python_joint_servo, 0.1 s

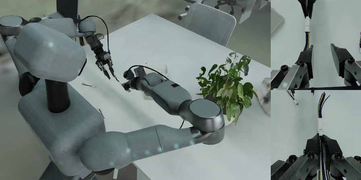R joints 43 57 -84 108 89 -19 -13, 409 157 140, 8 75 -65, 99 -11 0, 8. L joints 99 18 -63 -103 -53 10 71, 390 237 163, -1 -57 -82, -100 2 -1, 25. Camera -144 -518 999, 48 50 -72, 72 -69 0
right.servo_j([0.754, 0.995, -1.473, 1.889, 1.557, -0.340, -0.219])
right.gripper.move(0.008)
left.servo_j([1.722, 0.313, -1.096, -1.791, -0.920, 0.178, 1.234])
left.gripper.move(0.025)

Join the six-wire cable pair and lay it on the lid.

right.servo_j([0.737, 0.972, -1.489, 1.857, 1.565, -0.339, -0.194])
right.gripper.move(0.000)
left.servo_j([1.651, 0.180, -1.059, -1.820, -0.831, 0.231, 1.263])
left.gripper.move(0.026)
